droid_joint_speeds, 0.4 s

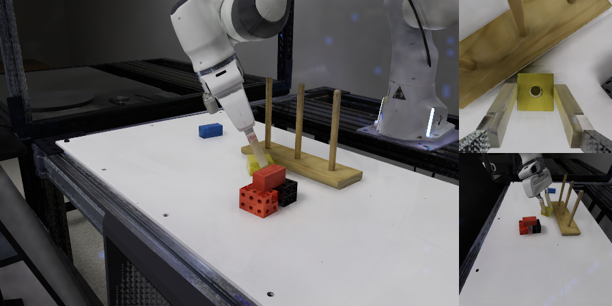R joints -28 29 19 -115 1 120 -114, 490 -48 38, -36 22 -90, 53 85 0, 49. Camera 1068 589 352, -58 -74 -34, -79 62 0

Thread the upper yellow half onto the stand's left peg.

[-0.02, -0.24, 0.06, -0.02, 0.04, -0.22, -0.09, 0.91]
